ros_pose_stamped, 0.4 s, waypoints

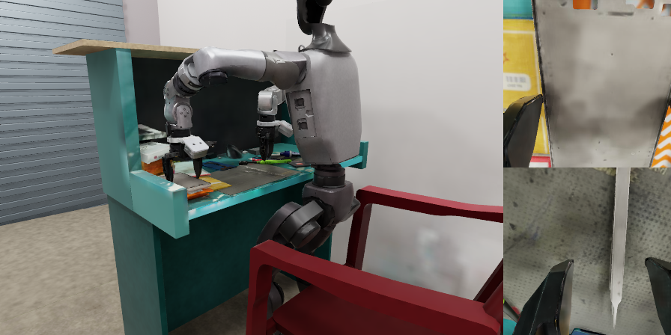R 157 30 59, 0 1 -100, -41 91 1, 40. L 168 324 43, -1 -1 -100, 1 100 -1, 74. Camera -523 729 276, 71 -66 -25, -68 -73 0
right_pose: {position: {x: 0.1573, y: 0.0296, z: 0.0586}, orientation: {x: -0.211, y: 0.977, z: 0.003, w: 0.003}}
right_gripper: {position: 0.0404}
left_pose: {position: {x: 0.1680, y: 0.3239, z: 0.0432}, orientation: {x: -0.006, y: -1.000, z: 0.007, w: 0.004}}
left_gripper: {position: 0.0740}

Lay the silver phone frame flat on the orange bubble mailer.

right_pose: {position: {x: 0.1559, y: 0.0400, z: 0.0539}, orientation: {x: -0.207, y: 0.978, z: -0.003, w: 0.001}}
right_gripper: {position: 0.0333}
left_pose: {position: {x: 0.1696, y: 0.3270, z: 0.0432}, orientation: {x: -0.004, y: -1.000, z: 0.001, w: 0.004}}
left_gripper: {position: 0.0814}
